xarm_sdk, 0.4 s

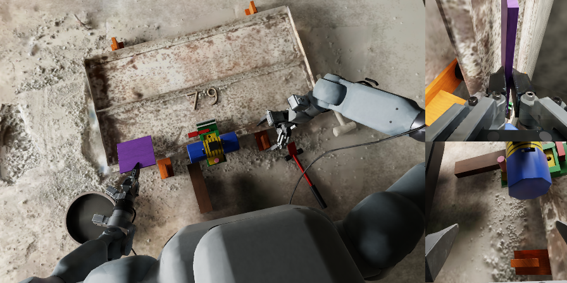R 296 -166 199, -21 63 -75, 97 5 -23, 101. L 307 289 115, 85 -35 -39, 42 1 91, 6. Camera 140 43 1331, 16 -3 -99, -21 -98 0
right.set_servo_cartesian([296.2, -165.8, 199.4, -162.8, -38.7, 82.1])
right.set_gripper_position(848)
left.set_servo_cartesian([307.2, 289.0, 114.9, 113.1, 9.0, 71.7])
left.set_gripper_position(50)

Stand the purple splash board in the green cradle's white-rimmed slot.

right.set_servo_cartesian([296.2, -165.8, 199.4, -162.8, -38.8, 82.1])
right.set_gripper_position(847)
left.set_servo_cartesian([325.0, 240.0, 170.5, 121.1, 13.7, 73.4])
left.set_gripper_position(0)
